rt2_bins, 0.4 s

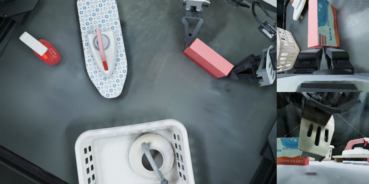R -78 55 57, 85 38 -35, -41 8 -91, 0. L -57 192 54, 46 -66 -59, -70 15 -70, 0. Camera 149 23 759, -6 -3 -100, -48 88 0

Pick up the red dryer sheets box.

0 129 103 158 127 129 128 192 126 137 155 139 136 131 192
